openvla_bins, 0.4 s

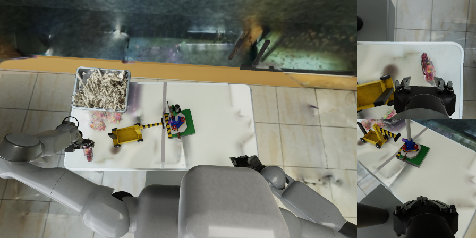R 269 205 1146, -33 -8 94, 77 -60 22, 0. L -527 161 1271, -4 35 94, -100 -1 -5, 69. Camera 1388, 1 -31 -95

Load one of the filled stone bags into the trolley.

128 128 128 128 128 128 0 108 145 152 135 119 87 198
